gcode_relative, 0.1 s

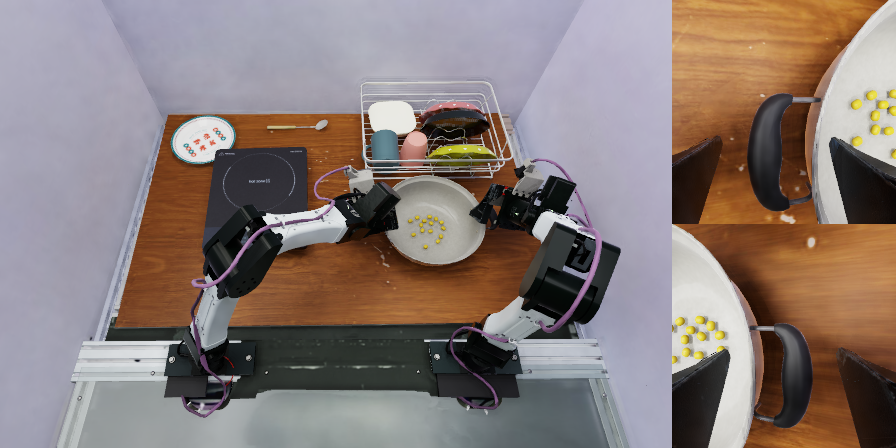R 357 -387 68, 73 26 -63, 4 -94 -35, 86. L 340 -84 56, 67 -21 -71, 2 -95 30, 86. Camera -171 23 937, 50 -1 -87, 0 -100 1

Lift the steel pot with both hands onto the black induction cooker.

T1 G91 G1 X0.1 Y0.8 Z-1.9
T2 G91 G1 X0.3 Y-0.4 Z-1.7 A-0.1 B-0.1 C0.1 S85.6
